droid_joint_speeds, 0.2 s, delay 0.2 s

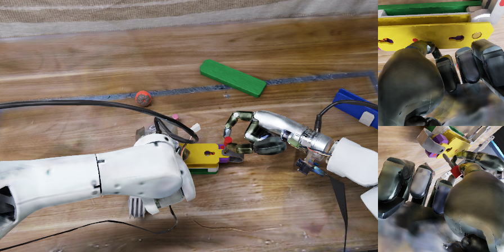R joints -48 -37 -9 -91 7 20 30, 510 -119 109, -4 93 -36, -100 -5 1, 13, tips -7 -147 241, -7 -168 241, 5 -144 145, 30 -140 147, 46 -147 132. L joints -17 29 95 -107 -69 71 63, 544 -14 59, 14 -23 -96, 88 48 1, 0, tips -38 162 223, -40 169 226, -22 150 141, 1 149 140, 15 160 128. Camera 29 42 881, 57 -9 -82, -15 -99 0

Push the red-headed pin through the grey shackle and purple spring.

[-0.06, -0.02, 0.02, -0.15, -0.02, -0.23, -0.05, 1.00, 0.000, 0.000, 0.000, 0.000, 0.000, 0.000, 0.000, 0.000, 0.000, 0.000, 0.000, 0.000, 0.000, 0.000, 0.000, 0.00, 0.00, 0.00, 0.00, 0.00, 0.00, 0.00, 1.00, 0.000, 0.000, 0.000, 0.000, 0.000, 0.000, 0.000, 0.000, 0.000, 0.000, 0.000, 0.000, 0.000, 0.000, 0.000]
